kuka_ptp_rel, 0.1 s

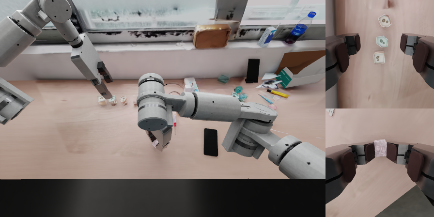R joints 153 -112 11 78 60 -104 -36, 331 29 42, 0 0 -100, -80 -61 0, 26. L joints -147 -75 141 -79 -56 102 34, 602 289 135, 3 -14 -99, -99 -11 -1, 101. Torso joints 323. Base. Head 0 58. Camera 65 -1 794, 53 0 -85, 0 -100 0

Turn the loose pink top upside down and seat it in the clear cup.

R: GRIP(25.2)
L: GRIP(100.8)
